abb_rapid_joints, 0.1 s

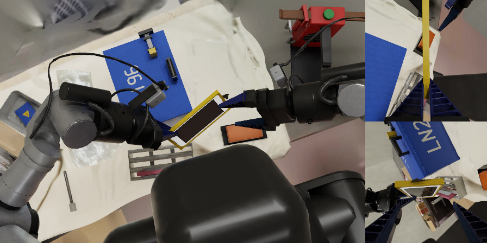R joints 17 -63 -4 -126 -113 54 -55, 251 -154 208, 29 80 -52, -42 -38 -82, 99. L joints -39 45 -33 -116 90 76 97, 254 -8 195, -20 -71 -68, -85 -23 48, 11. Camera 125 9 1110, 16 -5 -99, -30 -95 0
T_ROB_R: MoveAbsJ [16.6,-63.2,-4.3,-126.3,-113.4,53.8,-54.6], vmax, fine, tool0;
T_ROB_R: g_MoveTo 99.3;
T_ROB_L: MoveAbsJ [-39.5,45.4,-33.3,-115.7,90.2,75.7,97.1], vmax, fine, tool0;
T_ROB_L: g_MoveTo 10.9;

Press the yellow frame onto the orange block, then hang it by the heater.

T_ROB_R: MoveAbsJ [15.4,-62.9,-2.5,-127.0,-111.9,52.6,-53.4], vmax, fine, tool0;
T_ROB_R: g_MoveTo 99.8;
T_ROB_L: MoveAbsJ [-38.4,43.9,-33.9,-114.1,89.4,73.9,95.5], vmax, fine, tool0;
T_ROB_L: g_MoveTo 0.0;
